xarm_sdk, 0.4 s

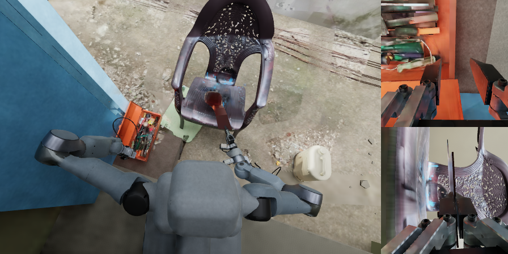R 419 -180 86, 94 33 -7, 7 3 100, 2. L 221 463 -49, -3 0 -100, -97 22 3, 33. Camera 55 28 1239, 29 2 -96, 5 -100 0
right.set_servo_cartesian([419.0, -180.4, 85.6, 94.2, 0.4, 109.0])
right.set_gripper_position(20)
left.set_servo_cartesian([220.5, 462.8, -49.4, 178.6, -0.1, -102.9])
left.set_gripper_position(277)

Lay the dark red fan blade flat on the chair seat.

right.set_servo_cartesian([469.0, -173.3, 79.6, 96.3, 0.2, 101.5])
right.set_gripper_position(0)
left.set_servo_cartesian([220.3, 462.7, -49.4, 178.6, -0.1, -102.9])
left.set_gripper_position(285)
